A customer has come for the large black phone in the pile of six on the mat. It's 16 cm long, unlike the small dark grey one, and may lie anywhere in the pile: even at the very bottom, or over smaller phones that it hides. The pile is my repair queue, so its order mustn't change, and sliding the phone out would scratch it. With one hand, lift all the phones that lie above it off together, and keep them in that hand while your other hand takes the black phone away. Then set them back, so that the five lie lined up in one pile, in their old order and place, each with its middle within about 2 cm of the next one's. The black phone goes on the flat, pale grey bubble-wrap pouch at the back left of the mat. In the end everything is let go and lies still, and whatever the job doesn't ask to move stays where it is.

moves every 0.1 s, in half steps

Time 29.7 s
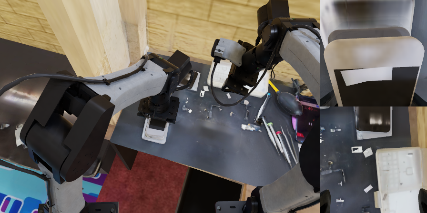C565 R548649342471593522534488593093 L500673318497600497597503477061

L499504510
L499502508
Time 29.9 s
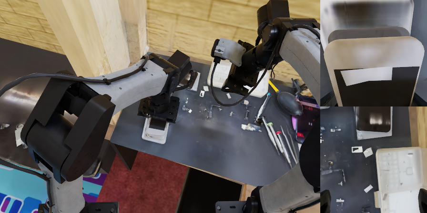C565 R548649342471593522534488593093 L500673319497600497597502477061

L498502506
L498502506
L498502506
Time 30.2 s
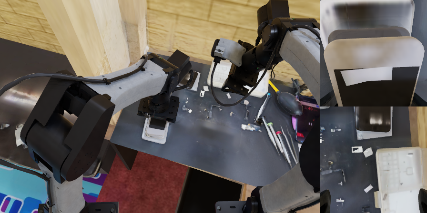C565 R548649342471593522534488593093 L500673319497600497597502477061

L498502504
hold
